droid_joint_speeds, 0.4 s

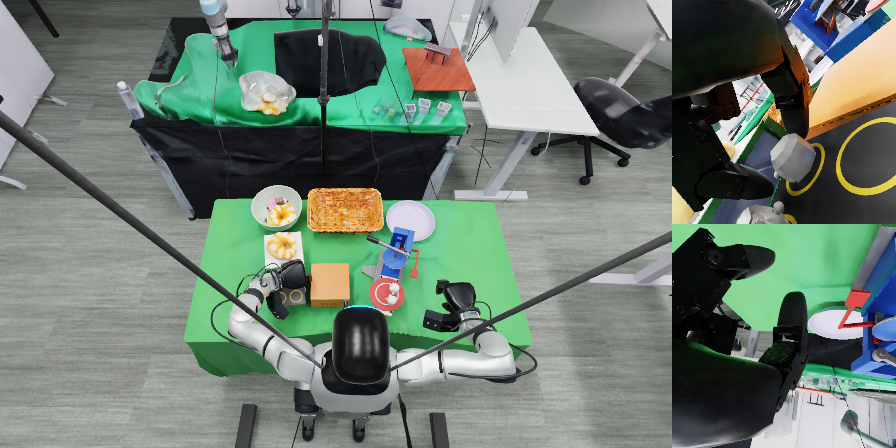R joints -8 -113 54 -17 11 -5 -46, 240 -280 193, 25 8 -96, 91 32 27, 27, tips -3 69 125, 2 104 125, -40 49 63. L joints -51 66 -75 22 68 -17 47, 329 193 115, 50 13 -86, -3 99 13, 41, tips -14 -62 124, -14 -112 123, -51 -47 58. Camera -164 47 1265, 53 1 -85, 3 -100 1

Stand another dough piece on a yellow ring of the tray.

[0.00, 0.00, 0.00, 0.00, 0.00, 0.00, 0.00, 0.67, 0.000, 0.000, 0.000, 0.000, 0.000, 0.000, 0.000, 0.000, 0.000, -0.01, 0.02, 0.01, -0.02, -0.01, -0.02, -0.02, 0.50, 0.000, 0.000, 0.000, 0.000, 0.000, 0.000, 0.000, 0.000, 0.000]
